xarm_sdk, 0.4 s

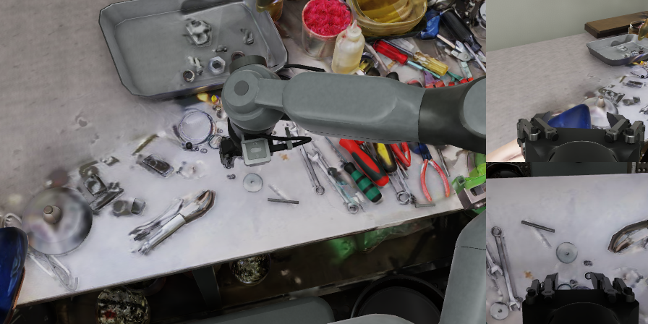R 489 -79 60, 4 2 -100, 1 100 2, 52. L 303 456 253, 77 -30 -56, -38 -93 -2, 89. Camera 91 14 1166, 34 -7 -94, -22 -98 0
right.set_servo_cartesian([489.1, -78.9, 60.3, 179.0, 2.4, 179.2])
right.set_gripper_position(497)
left.set_servo_cartesian([303.0, 455.9, 252.6, -177.7, -55.7, -24.0])
left.set_gripper_position(850)

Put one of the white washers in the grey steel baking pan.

right.set_servo_cartesian([462.9, -88.5, 43.5, 179.9, -0.3, 179.3])
right.set_gripper_position(499)
